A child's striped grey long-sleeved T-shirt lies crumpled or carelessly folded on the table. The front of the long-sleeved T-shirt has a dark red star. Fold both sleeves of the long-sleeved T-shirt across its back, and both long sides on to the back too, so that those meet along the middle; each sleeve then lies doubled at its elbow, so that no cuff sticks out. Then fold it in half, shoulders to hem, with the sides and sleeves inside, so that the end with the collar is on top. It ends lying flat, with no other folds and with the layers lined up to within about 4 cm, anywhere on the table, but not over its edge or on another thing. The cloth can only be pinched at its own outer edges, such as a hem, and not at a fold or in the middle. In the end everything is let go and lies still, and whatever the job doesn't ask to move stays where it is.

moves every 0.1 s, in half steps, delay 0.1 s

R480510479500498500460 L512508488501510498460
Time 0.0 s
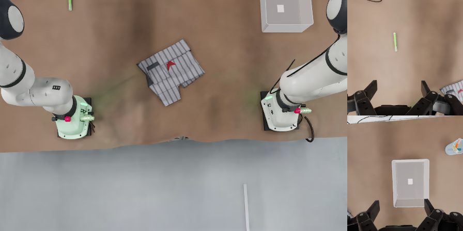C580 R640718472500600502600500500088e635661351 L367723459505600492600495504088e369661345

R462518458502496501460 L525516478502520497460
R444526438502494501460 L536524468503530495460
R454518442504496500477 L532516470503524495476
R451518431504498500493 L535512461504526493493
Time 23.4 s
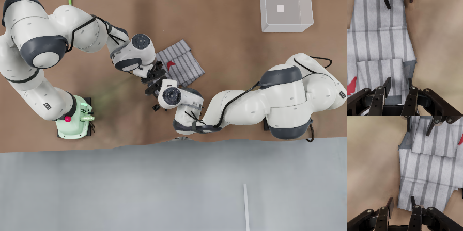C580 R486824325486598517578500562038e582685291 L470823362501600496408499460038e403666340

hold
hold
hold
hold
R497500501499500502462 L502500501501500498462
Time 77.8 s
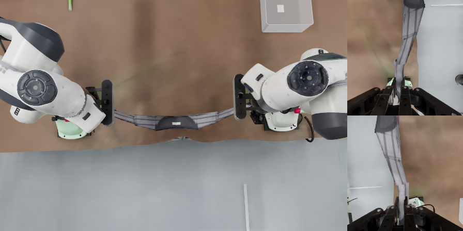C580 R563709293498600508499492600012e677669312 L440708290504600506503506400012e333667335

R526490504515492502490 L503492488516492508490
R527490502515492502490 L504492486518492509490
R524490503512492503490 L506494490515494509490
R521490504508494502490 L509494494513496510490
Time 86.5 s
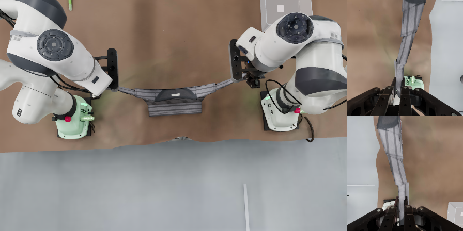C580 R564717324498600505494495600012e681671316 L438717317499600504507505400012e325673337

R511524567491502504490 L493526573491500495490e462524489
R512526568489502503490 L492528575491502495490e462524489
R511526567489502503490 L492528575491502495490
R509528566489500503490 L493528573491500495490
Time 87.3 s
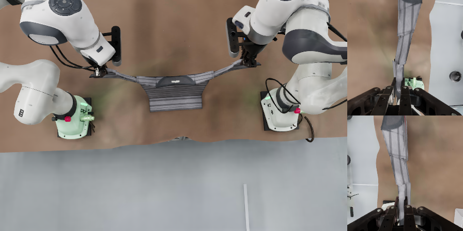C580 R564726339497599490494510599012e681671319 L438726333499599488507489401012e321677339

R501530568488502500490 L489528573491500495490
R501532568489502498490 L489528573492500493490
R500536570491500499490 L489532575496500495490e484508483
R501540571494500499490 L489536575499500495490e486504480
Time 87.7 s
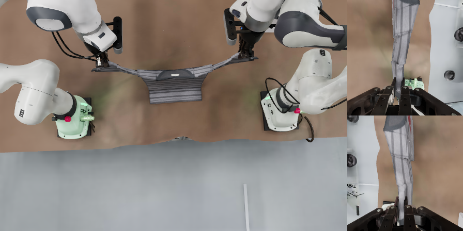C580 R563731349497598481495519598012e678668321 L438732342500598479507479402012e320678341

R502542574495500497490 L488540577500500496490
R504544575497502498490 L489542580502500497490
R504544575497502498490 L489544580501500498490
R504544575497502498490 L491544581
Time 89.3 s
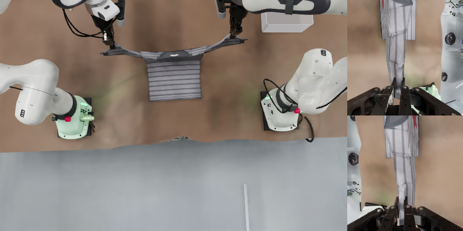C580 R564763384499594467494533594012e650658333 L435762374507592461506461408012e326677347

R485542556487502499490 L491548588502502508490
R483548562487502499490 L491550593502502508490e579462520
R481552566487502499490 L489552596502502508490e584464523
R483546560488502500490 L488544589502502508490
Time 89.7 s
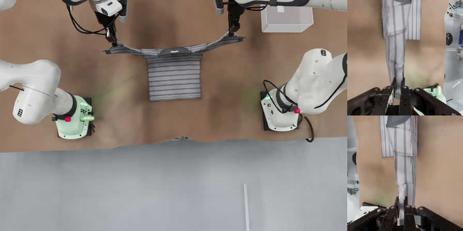C580 R564772391500592461495539592012e637657337 L435772382507590456506456410012e332675353

R484550565488502500490 L490544590500502507490
R484554570487502502490 L492544591499502506490
R485546563487502502490 L493536585
R488548570484502500490 L493534589497502505490
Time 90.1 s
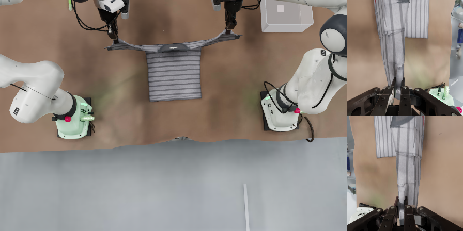C580 R563780398500590457495543590012e623659341 L434781389505588453506453412012e338675358

R491550572482502499490 L491534595495500504490
R491544572481502500490 L491530595493500503490
R491548576479502499490 L489530599492502502490
R488552577478502501490 L492528598488502500490
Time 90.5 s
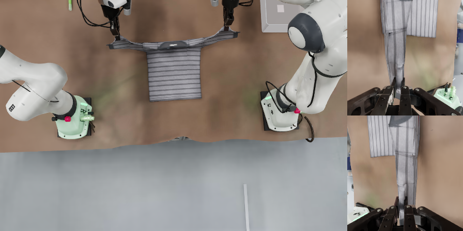C580 R564789408501587451496549587012e604667348 L433792399503586448507448415012e346680368

R486548573478500501490 L495526593485502498490
R484550577478500501490 L498530597484500495490
R482550580477500503490 L498536604483500494490
R482542576479502504490 L497534601484500495490
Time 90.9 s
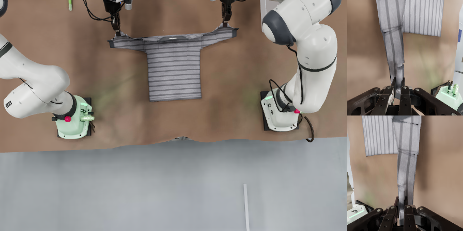C580 R564798417503582443496557582012e593678359 L432799408503581442507442419012e350688377

R480542579479502504490 L498534608486500496490e502624581
R480538579481502505490 L499530609489502495490e505624573
R479532574482502506490 L501522606490500497490
R480520556487502506490 L499510591493498496490
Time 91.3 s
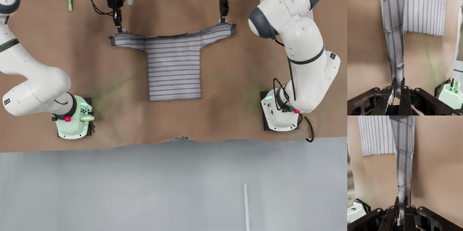C580 R563806427504578437498563578012e588691371 L432807417503576435506435424012e352701387

R480512549490502505490 L496504584e506584536
R478506540490502505490 L494496580499500497490e506572529
R477500538490502505490 L493488577
R479500534490504505490 L495486574501496498490
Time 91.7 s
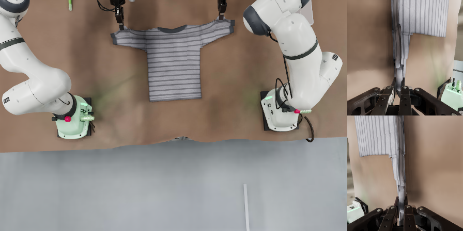C580 R562809433505576435497565576012e587700378 L433811422503573432505432427012e354712392

R483500532491504506490 L494484571e504558516
R485500528491506506490 L492482568501498498490e502556515
R484498526491506506490 L494480564
R484496523492506505490 L494482564
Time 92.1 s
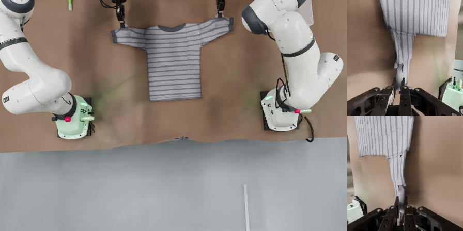C580 R561811437505575434496566575012e587705382 L434813426502572431504431428012e355717394

R484494523492506505490 L492482563501494498490
R484492518492508505490 L491478558e500540507
R486490512493508503490 L488474551e497532505
R488488509493508503490 L488472547505496499490
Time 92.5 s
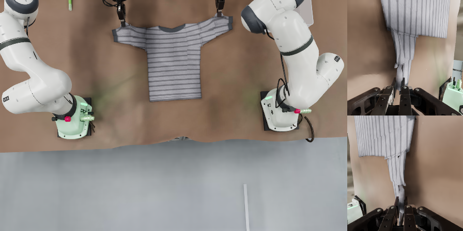C580 R561812439505574433495567574012e588709384 L434814428502571430504430429012e357722395

R490486505493508503490 L487470544504494500490
R488484504495508504490 L486470543504494500490
R490484505494508506490 L485468545506494501490
R492488505495506504490 L488472539504494500490
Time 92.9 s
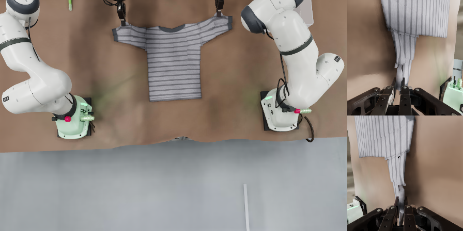C580 R560812439504573432496568573012e588710385 L434813431502572430504430428012e357723396

R495492504496504502490 L492480525503494499490
L495492511
hold
R497502498 L501504494
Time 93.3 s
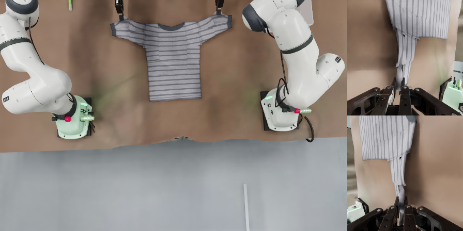C580 R559811440502572431497569572012e590711386 L432810435504573431506431428012e356724396

R499502497 L504502493
L503500495
hold
hold
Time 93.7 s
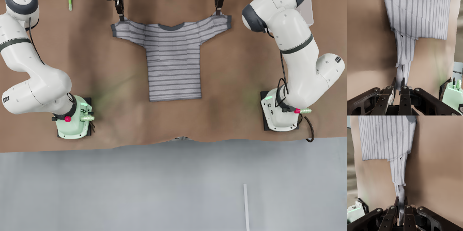C580 R559811440502572431496569572012e590711386 L433811434505572431506431428012e356725396

hold
hold
hold
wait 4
L496498502
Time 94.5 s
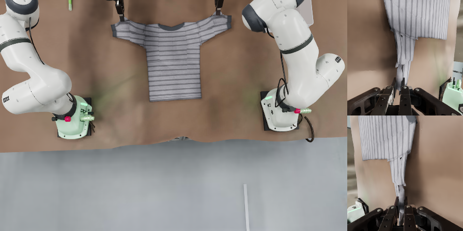C580 R559811440502572431496569572012e590711386 L433811433505572431505431428012e356725396

L496498502
L496498502
L496498502
L496498502
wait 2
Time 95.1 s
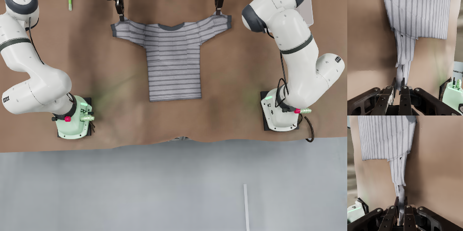C580 R559811440502572431497569572012e589711386 L433810434504573431505431428012e356724396

hold
hold
hold
hold
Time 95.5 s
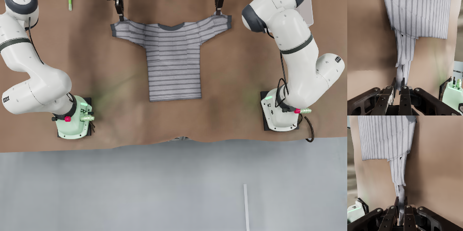C580 R559811440502572431497569572012e589711386 L432811434504573431506431428012e356724396

hold
hold
hold
R500498500502500501525 L501500498500500500524
R500498500502500501525 L501500498500500500524
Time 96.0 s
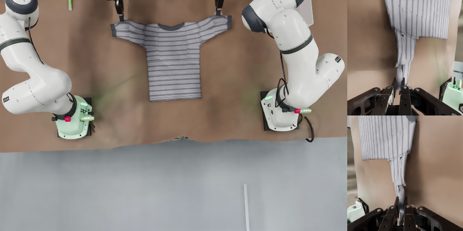C580 R559811440502572431497569572012e589711386 L432811434504573431506431427012e356724396

R500498500502500501525 L501500498500500500524
R499500502502500501513 L500500500500500500513
hold
hold
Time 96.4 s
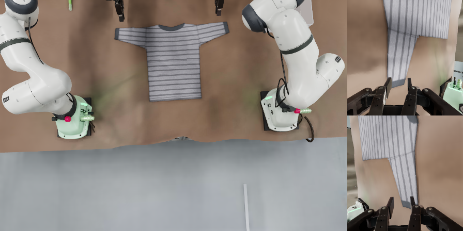C580 R559810440502573431497569572037e589710386 L432811434504573432506432427036e356724396

hold
hold
hold
hold
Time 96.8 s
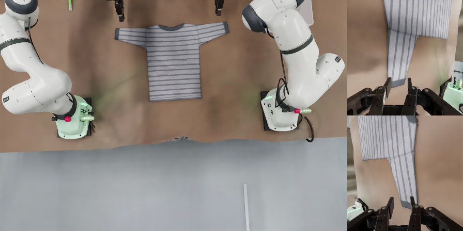C580 R559811440502573431497569573037e589710385 L432811434504573432506432427036e356724396

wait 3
R501472514500502500500 L501470514
R500446528501504498500 L500444528
R502444527508516495500 L500438531501500498500
R507448523510526492500 L501440526e506502501
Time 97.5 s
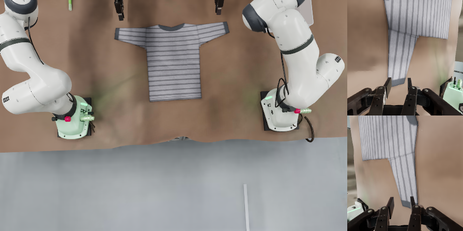C580 R559807442501574433497567574037e590708385 L432807436504574433506433426036e356722395

R511468509514538488500 L502456515501502498500e501510503
R510488495517544487500 L502474508
R509498482517548487500 L499488506502500501500
R502500473519550488500 L496496502
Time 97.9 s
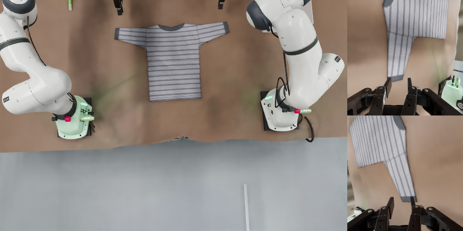C580 R561804445496580440512560579037e591701382 L432802438504576435505435425036e356720395

R500498472518552490500 L496496500502498501500
R500496472518554490500 L497494498504498500500e477524500
R501494475520554491500 L498494496e472524500
R502494478520554491500 L500494496503498499500
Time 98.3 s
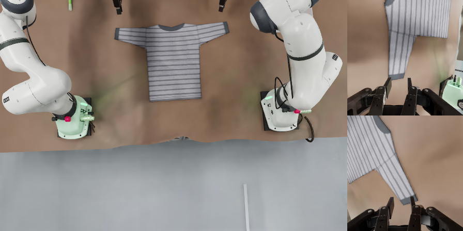C580 R563806443488587452536548580037e591689372 L431801439502578437506437422036e355720394

R501494479520552491500 L503498495502498497500
R500492481520552491500 L505502496502498497500
R499492483521552492500 L507502497504496498500
R497492486520552494500 L508502498504496498500
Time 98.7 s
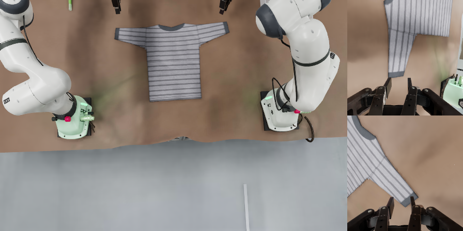C580 R565807440485593466557536574037e593680363 L430800438502579439505439421036e352719394

R497490486520552494500 L507502500505496499500e477528500
R497488489520552494500 L506500501505498499500e477528500
R498488492520552494500 L507498500505498496500
R497486493522552495500 L510500499503496495500
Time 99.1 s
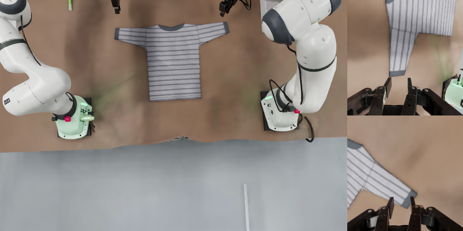C580 R567808438485597481575524562037e595674355 L429799438501582442506442419036e350719393

R496486495522552495500 L508502498503496495500
R498486496522552495500 L508504498503496495500
R497484498522550495500 L510504499505496496500
R498484499523550493500 L509502501505496496500
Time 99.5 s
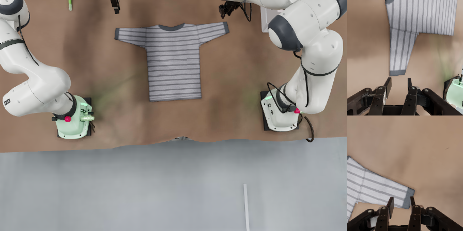C580 R569809436488599496589513544037e596670348 L429798438501583444506444417036e348718393

R499484502523550493500 L509500501505496496500
R499484502523548493500 L506500501507496497500
R501482503522548490500 L504498500505496499500
R501482505522546490500 L503498502505496499500e478524498
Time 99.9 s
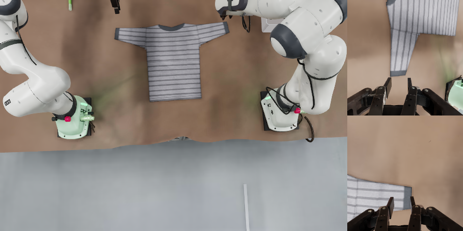C580 R570810434494599509597504522037e596668342 L429798438502584446506446416036e346718392

R498480511518534494500 L503498502e481524500
R494480517511520497500 L506498501
R494482525507510500500 L507502500
R493480531505506499500 L507504500
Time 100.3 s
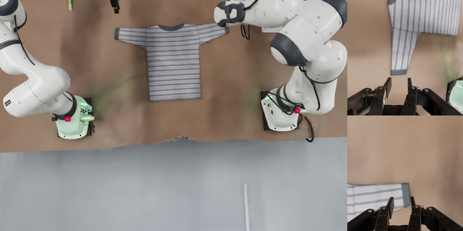C580 R571810431498599515599501511037e595668338 L429797438501585448506448415036e345718391

R493480531505506499500 L508504502
R490480529505504499500 L509504501
R486482527 L508506498
R486486519 L505506496
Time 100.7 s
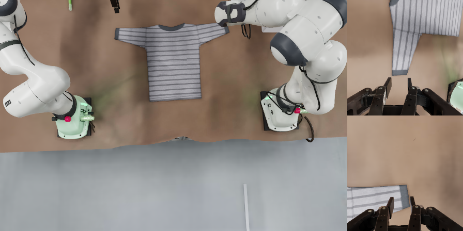C580 R571808434498599516600500509037e595668338 L430797439502586449507449414036e344719392

R488492512 L502504497
R494498506
hold
R503504499 L498494503
